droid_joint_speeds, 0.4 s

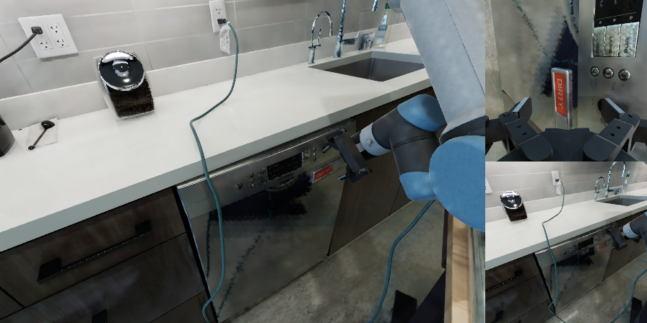R joints -234 -37 156 -246 -71 -114, 389 -169 -128, 60 -26 -76, 69 -30 65, 85. Camera 236 441 285, 53 -65 -55, -81 -59 -9

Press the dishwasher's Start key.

[0.00, -0.21, 0.14, 0.16, -0.09, 0.03, 0.00]
